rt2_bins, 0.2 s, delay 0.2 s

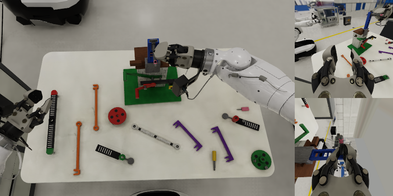R 584 -1 320, 24 97 0, 4 -1 100, 9. L 469 356 281, 80 -59 -3, -59 -80 0, 41. Camera 186 53 897, 39 -2 -92, -6 -100 0

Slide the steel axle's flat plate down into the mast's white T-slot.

0 128 128 126 127 129 127 255 128 128 128 128 128 128 175
